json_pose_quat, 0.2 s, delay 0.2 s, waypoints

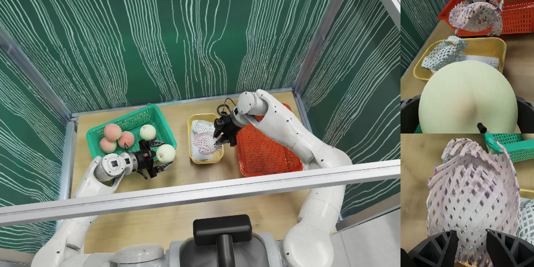R 473 -47 183, -9 52 -85, 99 15 -1, 24. L 432 163 179, 38 -73 -57, -92 -25 -29, 71. Camera -39 40 1231, 46 -2 -89, -9 -100 -2
{"right": {"position": [0.473, -0.047, 0.183], "rotation": [0.210, -0.626, -0.730, -0.176], "gripper": 0.024}, "left": {"position": [0.432, 0.163, 0.179], "rotation": [0.165, 0.664, -0.588, 0.431], "gripper": 0.071}}

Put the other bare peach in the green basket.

{"right": {"position": [0.472, -0.047, 0.183], "rotation": [0.210, -0.625, -0.730, -0.180], "gripper": 0.000}, "left": {"position": [0.500, 0.193, 0.150], "rotation": [0.182, 0.803, -0.388, 0.415], "gripper": 0.031}}
